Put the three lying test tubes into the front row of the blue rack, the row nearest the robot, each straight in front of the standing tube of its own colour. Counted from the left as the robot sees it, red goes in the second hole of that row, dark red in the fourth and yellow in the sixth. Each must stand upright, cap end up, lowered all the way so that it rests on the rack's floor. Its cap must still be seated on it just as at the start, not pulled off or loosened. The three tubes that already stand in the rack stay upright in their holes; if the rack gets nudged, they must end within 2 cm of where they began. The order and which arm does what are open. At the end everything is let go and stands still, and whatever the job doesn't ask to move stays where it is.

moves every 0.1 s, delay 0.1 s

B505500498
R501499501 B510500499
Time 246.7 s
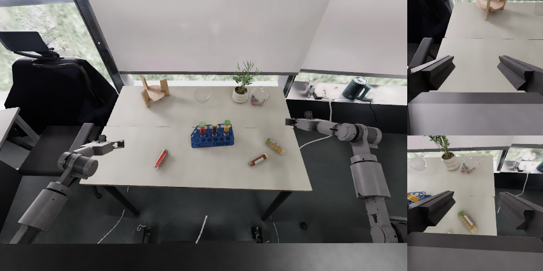C552 R610682417497567574600504500075e616636278 L382699398499570572600501500076e380638260 E500554

L502501500 B515500500
B518500500
B519500500
B519500500
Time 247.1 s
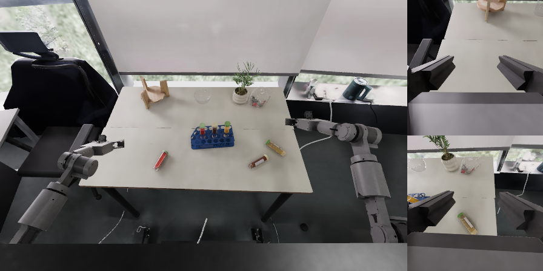C553 R609685414498567574600504500075e614638274 L381702397500570572600501500076e378640258 E500554

B519499500
B519499500
B520499500
B520499500
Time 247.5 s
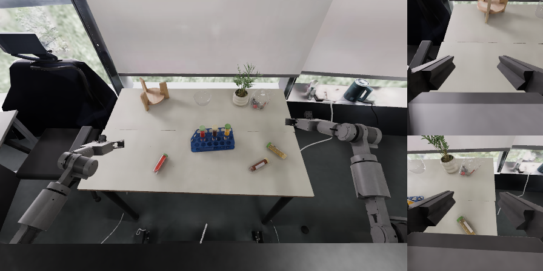C553 R612683411498567574600504499075e616636271 L384700395500570572600501499076e380639256 E500554

B520499500
B520499500
B519499500
B519499500
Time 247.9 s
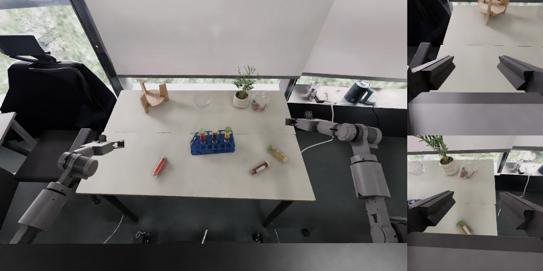C552 R608685412498567574600504499075e612639272 L380702397501570572600501499076e376641258 E500554

B519499500
B519499500
B520499500
B520499500
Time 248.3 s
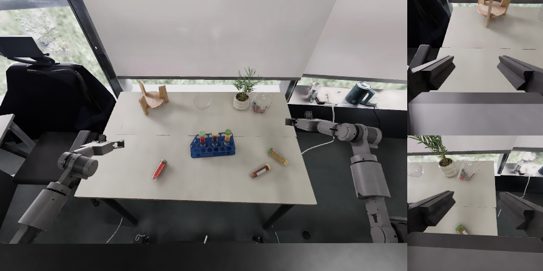C553 R616685415498567574600504499075e620639275 L388702399501570572600501499076e384641260 E500554

B520498500
B520498500
B520498500
B519498500
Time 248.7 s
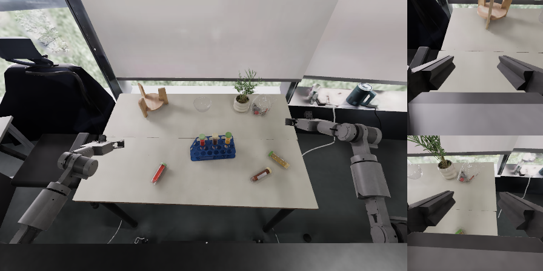C552 R609686415498567574600504500075e614640275 L381703398500570572600501500076e378642259 E500554

B519499500
B519499500
B519499500
B520499500
